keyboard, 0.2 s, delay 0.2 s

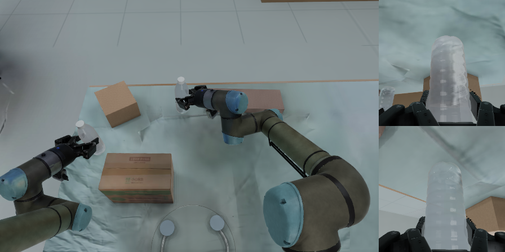R -30 772 652, -64 54 55, -65 0 -76, 58. L -384 769 437, 30 53 79, -94 0 35, 59. Camera 887, 0 84 54, 100 0 0

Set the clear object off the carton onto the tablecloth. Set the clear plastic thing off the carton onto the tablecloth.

R> x40 L> x40
